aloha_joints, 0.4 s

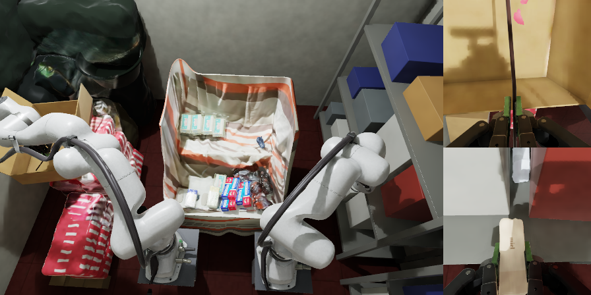R joints -34 57 -19 -96 -99 165 146, 424 -813 -72, 3 -69 -73, -100 -3 -1, 33. L joints 38 58 35 -60 -23 103 60, 373 888 128, -17 -5 -98, 16 -99 2, 9. Camera -193 -9 1240, 51 3 -86, 5 -100 0
[0.662, 1.008, 0.619, -1.046, -0.401, 1.799, 1.048, 0.10, -0.591, 0.992, -0.327, -1.667, -1.733, 2.882, 2.543, 0.37]

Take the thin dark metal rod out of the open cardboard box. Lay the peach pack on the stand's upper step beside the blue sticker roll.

[0.672, 1.015, 0.627, -0.992, -0.370, 1.746, 1.042, 0.00, -0.559, 0.882, -0.341, -1.788, -1.741, 2.843, 2.546, 0.00]
